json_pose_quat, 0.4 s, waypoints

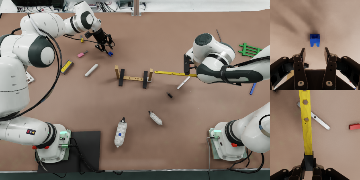R 334 -380 154, -5 -33 -94, 99 -11 -1, 18. L 592 213 52, -33 -38 -87, 75 -66 0, 46. Camera -85 30 1055, 34 0 -94, -1 -100 0
{"right": {"position": [0.334, -0.380, 0.154], "rotation": [0.107, 0.734, 0.658, -0.128], "gripper": 0.018}, "left": {"position": [0.592, 0.213, 0.052], "rotation": [0.109, 0.879, 0.400, -0.235], "gripper": 0.046}}

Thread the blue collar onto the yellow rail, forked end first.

{"right": {"position": [0.337, -0.374, 0.153], "rotation": [0.107, 0.735, 0.657, -0.128], "gripper": 0.000}, "left": {"position": [0.591, 0.214, 0.052], "rotation": [0.108, 0.879, 0.401, -0.235]}}
